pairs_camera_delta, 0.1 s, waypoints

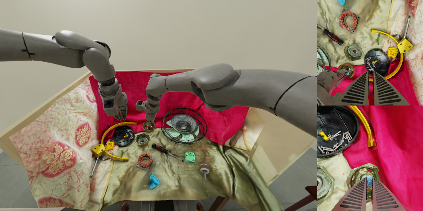R -70 132 835, -16 62 77, 27 -72 64, 12. L -192 69 612, -1 66 75, -98 12 -12, 10. Base. Camera 614, 0 -84 -54

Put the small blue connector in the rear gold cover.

R: position x=-2 y=+10 z=+3 rotation rx=-0.4 ry=+0.0 rz=-0.3 grip=-6 | L: position x=+0 y=-1 z=+0 rotation rx=-0.6 ry=-0.2 rz=+0.0 grip=-1 | base forward=-1 left=+1 turn_left=+0.0
